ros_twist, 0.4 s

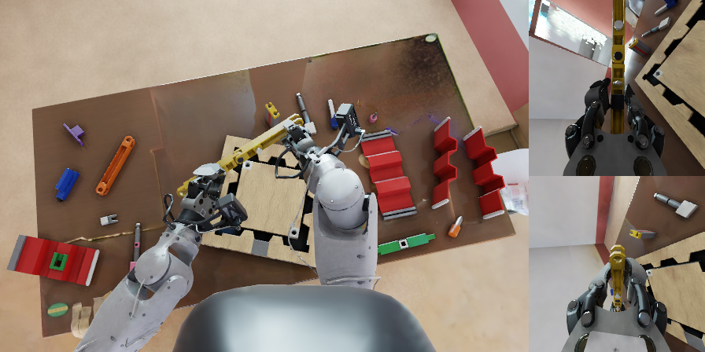R 535 -27 211, 78 37 -50, -34 -42 -84, 23. L 437 132 173, 92 -33 -20, -34 -42 -84, 24. Camera 190 16 1005, 28 1 -96, 4 -100 0

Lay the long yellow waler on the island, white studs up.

right_twist: {linear: {x: 0.005, y: 0.006, z: 0.010}, angular: {x: -0.07, y: -0.03, z: 0.04}}
right_gripper: {position: 0.000}
left_twist: {linear: {x: 0.003, y: 0.003, z: 0.006}, angular: {x: 0.08, y: 0.04, z: -0.04}}
left_gripper: {position: 0.000}
